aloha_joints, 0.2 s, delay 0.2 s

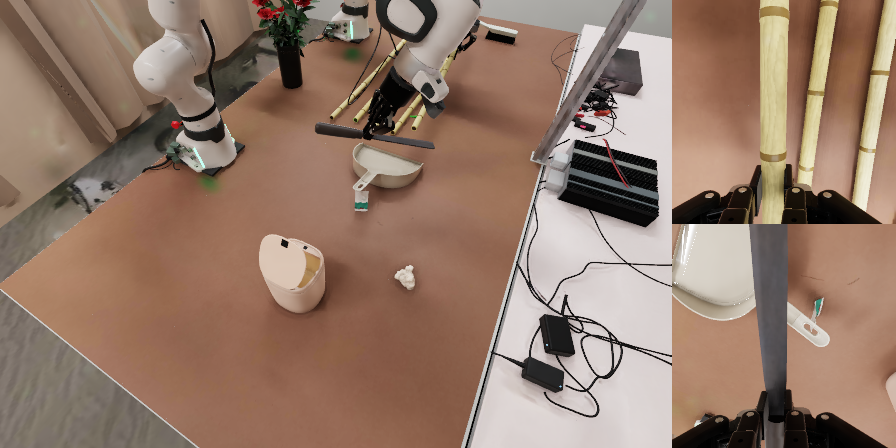R joints 9 23 3 -90 -7 87 -23, 534 -448 240, -41 -19 -89, 57 -82 -9, 17. L joints -17 22 -6 -113 4 130 60, 545 307 112, -7 3 -100, -99 -11 7, 21. Camera 817 -1084 770, -32 52 -79, 87 49 -3
[-0.305, 0.376, -0.105, -1.979, 0.064, 2.268, 1.040, 0.23, 0.152, 0.405, 0.049, -1.579, -0.118, 1.511, -0.401, 0.19]

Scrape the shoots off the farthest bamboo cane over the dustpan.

[-0.348, 0.341, -0.156, -1.924, -0.025, 2.088, 0.925, 0.00, 0.193, 0.348, 0.071, -1.637, -0.072, 1.520, -0.327, 0.00]
